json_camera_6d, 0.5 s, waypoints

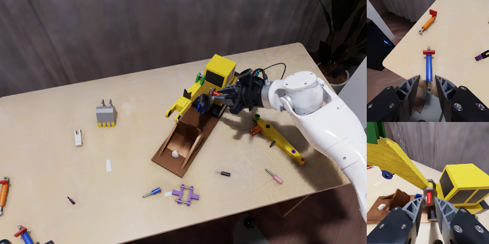R 115 -81 870, -74 -6 67, 52 -68 52, 23. L -384 335 717, -35 10 93, 76 -55 34, 32. Camera 819, 0 -54 -84
{"right": {"position": [0.115, -0.081, 0.870], "rotation": [-0.424, -0.731, -0.534, 0.521, -0.680, 0.516], "gripper": 0.023}, "left": {"position": [-0.384, 0.335, 0.717], "rotation": [-0.550, -0.826, -0.120, 0.758, -0.554, 0.345], "gripper": 0.032}}

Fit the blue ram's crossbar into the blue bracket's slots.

{"right": {"position": [0.115, -0.081, 0.870], "rotation": [-0.424, -0.731, -0.534, 0.521, -0.680, 0.516], "gripper": 0.024}, "left": {"position": [-0.390, 0.337, 0.739], "rotation": [-0.559, -0.822, -0.111, 0.754, -0.559, 0.344], "gripper": 0.029}}
